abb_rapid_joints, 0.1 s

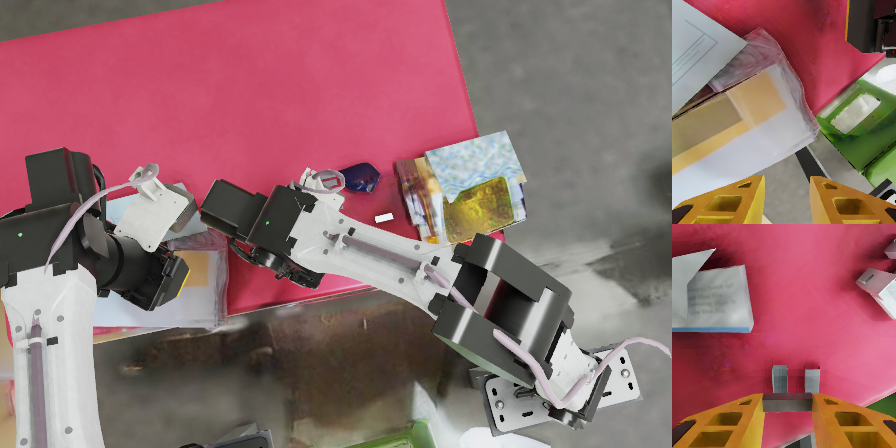R joints 50 122 89 -57 0 90, 256 60 32, 1 1 -100, -64 -77 -2, 24. L joints 1 88 74 -77 15 41, 260 212 155, -1 -26 -97, -64 -74 20, 21. Camera 111 36 959, 19 -5 -98, -23 -97 0
T_ROB_R: MoveAbsJ [50.2,121.5,89.5,-57.2,0.0,90.2], vmax, fine, tool0;
T_ROB_R: g_MoveTo 23.6;
T_ROB_L: MoveAbsJ [0.7,87.9,73.6,-76.6,15.1,41.2], vmax, fine, tool0;
T_ROB_L: g_MoveTo 21.5;

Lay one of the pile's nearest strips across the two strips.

T_ROB_R: MoveAbsJ [49.8,123.2,89.6,-57.3,0.5,89.8], vmax, fine, tool0;
T_ROB_R: g_MoveTo 17.8;
T_ROB_L: g_MoveTo 22.1;
